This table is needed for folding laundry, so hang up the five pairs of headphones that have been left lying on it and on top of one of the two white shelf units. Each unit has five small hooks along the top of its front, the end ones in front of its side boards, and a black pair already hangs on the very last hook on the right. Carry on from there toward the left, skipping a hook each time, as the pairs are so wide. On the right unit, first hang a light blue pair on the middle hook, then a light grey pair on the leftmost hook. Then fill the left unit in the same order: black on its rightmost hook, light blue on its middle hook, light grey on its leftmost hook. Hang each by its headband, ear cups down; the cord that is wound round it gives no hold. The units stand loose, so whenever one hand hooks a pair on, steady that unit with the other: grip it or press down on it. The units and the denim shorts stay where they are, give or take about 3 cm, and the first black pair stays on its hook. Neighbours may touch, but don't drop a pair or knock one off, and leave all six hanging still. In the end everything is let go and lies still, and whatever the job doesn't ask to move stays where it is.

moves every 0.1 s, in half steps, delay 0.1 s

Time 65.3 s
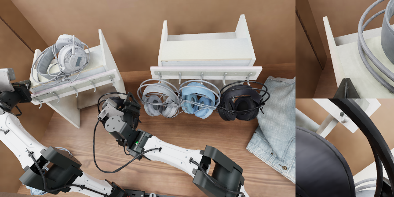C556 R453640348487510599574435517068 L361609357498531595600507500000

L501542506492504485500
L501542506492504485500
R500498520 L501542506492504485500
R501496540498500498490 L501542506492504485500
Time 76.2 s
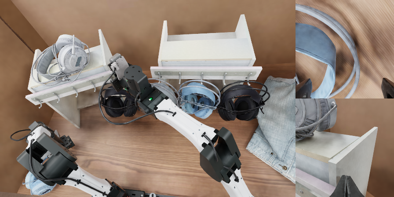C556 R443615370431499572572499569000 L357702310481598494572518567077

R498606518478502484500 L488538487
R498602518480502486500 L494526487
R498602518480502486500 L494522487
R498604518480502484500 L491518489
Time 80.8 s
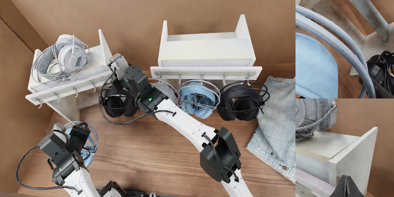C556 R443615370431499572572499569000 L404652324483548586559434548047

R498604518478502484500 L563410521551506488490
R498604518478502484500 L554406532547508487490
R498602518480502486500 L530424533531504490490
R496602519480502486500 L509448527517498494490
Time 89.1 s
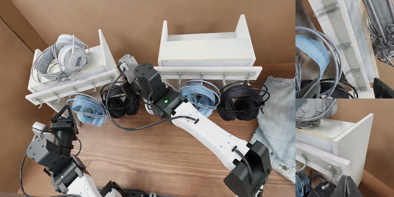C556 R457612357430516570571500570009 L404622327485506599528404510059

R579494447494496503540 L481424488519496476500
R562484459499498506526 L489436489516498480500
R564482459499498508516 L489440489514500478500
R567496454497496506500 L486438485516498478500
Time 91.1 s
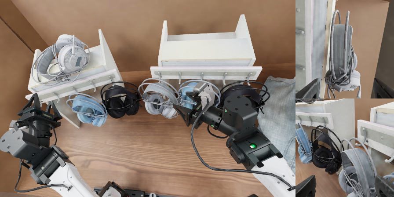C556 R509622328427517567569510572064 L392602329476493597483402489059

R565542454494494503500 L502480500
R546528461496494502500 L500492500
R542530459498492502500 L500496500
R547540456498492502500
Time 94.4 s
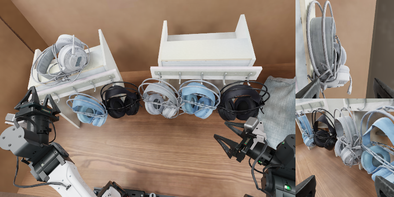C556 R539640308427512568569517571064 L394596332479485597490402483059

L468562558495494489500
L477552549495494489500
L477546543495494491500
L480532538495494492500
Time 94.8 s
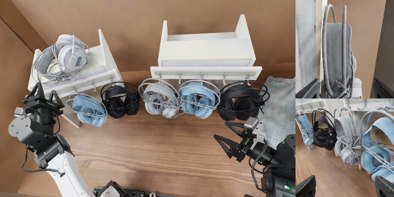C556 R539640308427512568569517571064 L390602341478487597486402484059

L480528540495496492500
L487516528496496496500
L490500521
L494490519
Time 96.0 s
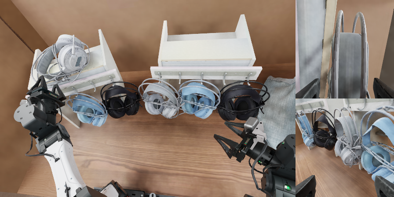C556 R539640308427512568569517571064 L387605352476490597483403486059

L500500502
L500500500500498502460
L502500498500498502460
L502502498500498502463
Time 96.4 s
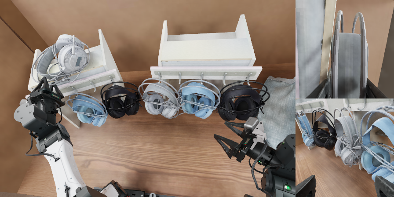C556 R539640308427512568569517571064 L387605352476490597483403485034

L502504498500498500470
L502504498500498500469
L502506498500498500469
L502504498
L502506498
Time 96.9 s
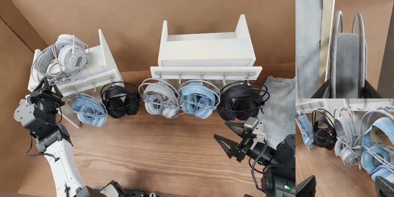C556 R539640308427512568569517571064 L387604352476489596484402485031

L502506498
L500506498
L500506498
L500506498
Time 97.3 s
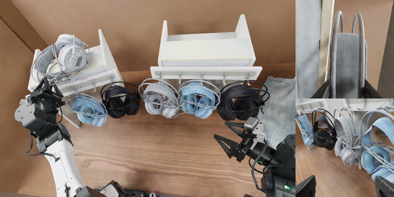C556 R539640308427512568569517571064 L387604352475489596484402485031

L500504498
L500504498
L500504498
L500504500
hold
L500504500
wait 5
L506476497496502502490
L509450493496504502490
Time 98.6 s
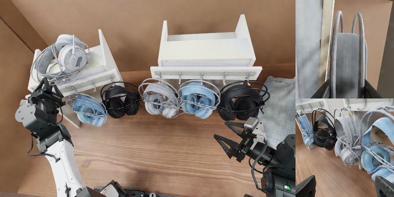C556 R539640308427512568569517571064 L387604351475489596484403485031

L539422486493510513490
L568400478493518525490
L589400470496524535490
L605402468501530540490
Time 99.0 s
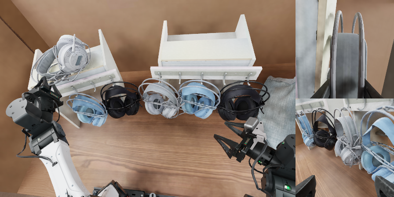C556 R539640308427512568569517571064 L390601349476500597482402496031

L607408470503532540490
L609414468504532540490
L609422466504532540490
L605430464504530538490
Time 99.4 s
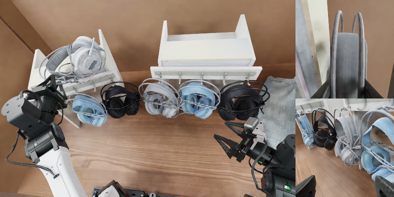C556 R539640308427512568569517571064 L404596345488505599496400505031

L605438464504532538490
L605448464504532536490
L599456465504532534490
L598462463504532534490
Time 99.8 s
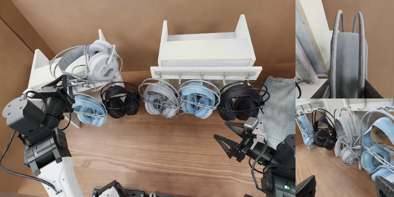C556 R539640308427512568569517571064 L418594339501510600511401509031

L594462461504532534490
L586448458510528533490
L585442452514528533490
L585446448512528533490
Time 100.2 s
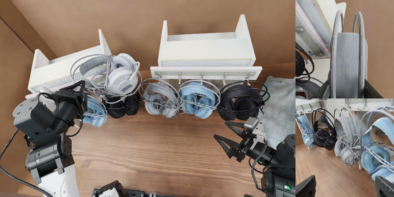C556 R539640308427512568569517571064 L432597335516519597525404515031

L571452456511524529490
L566456456512524531490
L565464454510524531490
L552462462511520527490
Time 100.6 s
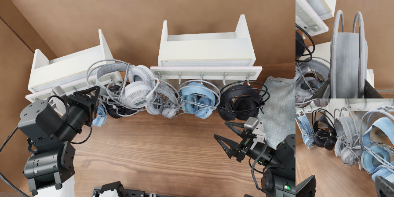C556 R539640308427512568569517571064 L445599328529527592540409514031

L550462462513522527490
L554468460512524531490
L562478457510528533490
L558480459512530535490
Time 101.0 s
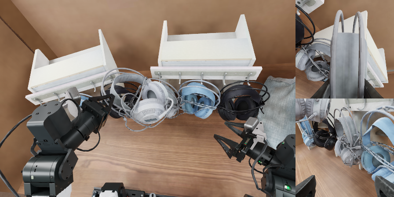C556 R539640308427512568569517571064 L456603322539536585555417510031

L549480468514526535490
L547484473514526535490
L548484476518526534490
L549488484516526532490
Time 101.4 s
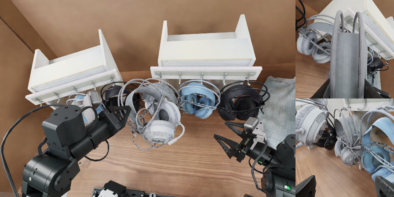C556 R539640308427512568569517571064 L467607314548546575571430497031

L553494490518526532490
L558496493518526532490
L561500491519526530490
L562506493520524532490
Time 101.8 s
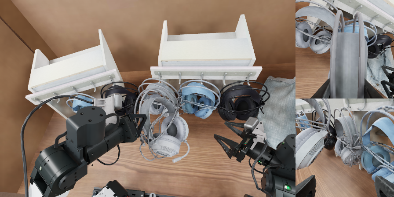C556 R539640308427512568569518571064 L478612309553554565581445479031

L540496499516514520490
L542502501516512520490
L554510498517516522490
L546504495516514518490
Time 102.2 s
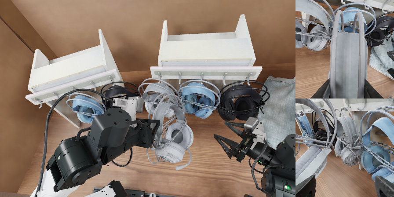C556 R539640308427512568569518571064 L488617307553559561585460466031

L552510496516514520490
L556510496518514520490
L552508496518512516490
L548508499518510516490
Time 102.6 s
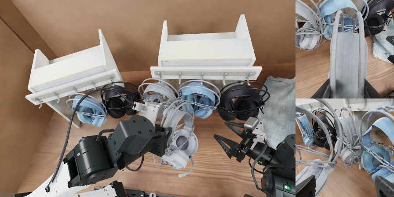C556 R539640308427512568569518571064 L496622303552563557584472454031

L540502499518508514490
L540500501517508512490
L534496502515506508490
L529494505513504507490
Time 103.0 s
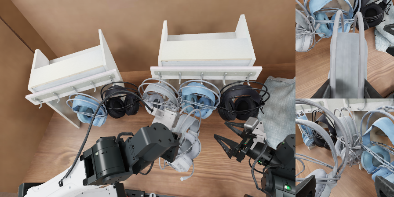C556 R539640308427512568569518571064 L502625301550565556582483446031

L527492505513502505490
L525492505512502503490
L525490503512502503490
L523490503510502503490
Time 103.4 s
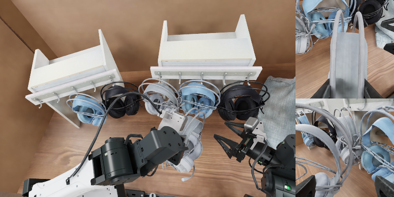C556 R539640308427512568569518571064 L506627300550566556581488443031

L525492503511502505490
L521490506510500503490
L515484506510500499490
L509480509510498497490
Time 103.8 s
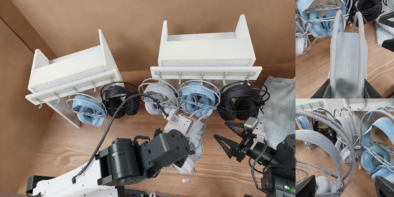C556 R539640308427512568569518571064 L508629299548567556580492441031

L509478509509498495490
L509478509508498495490
L509478509508498495490
L507482507506498497490
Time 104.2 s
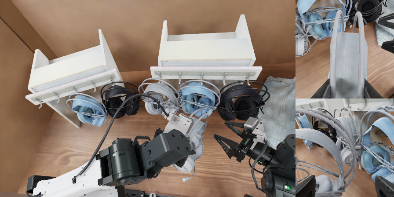C556 R539640308427512568569518571064 L508629300548567557580493441031

L507482505506498495490
L504482504504498496490
L502482502
L502488500
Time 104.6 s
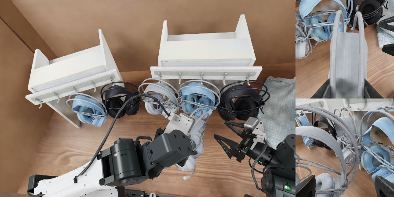C556 R539640308427512568569518571064 L509628300548565559580494441031

L502494500
hold
hold
hold
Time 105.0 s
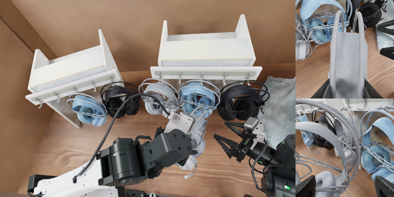C556 R539640308427512568569518571064 L509626301549564559581493441031

hold
R482512522500504504500
R465522544499508508500
R470528538489508513500
R473532549481512514500
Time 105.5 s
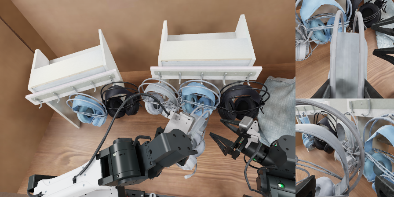C556 R535640311426508567568512573065 L509626301549564559581493441031

R470524554487512510500
R473520543489510507500
R478520541489510505500
R478512539494508503500
